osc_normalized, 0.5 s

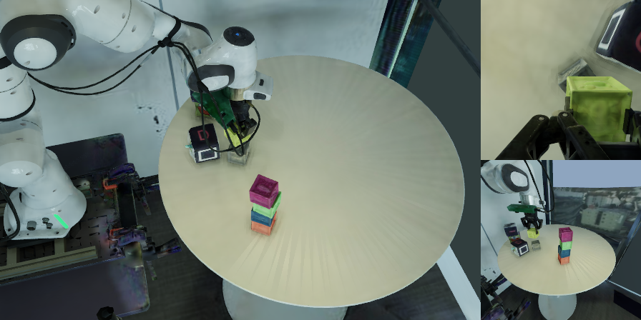R 527 58 138, -1 2 -100, -38 92 2, 49. Camera 324 -791 1216, 14 56 -81, 97 -24 0

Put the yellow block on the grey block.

[0.000, 0.017, -0.118, 0.003, -0.001, -0.019, 0.79]
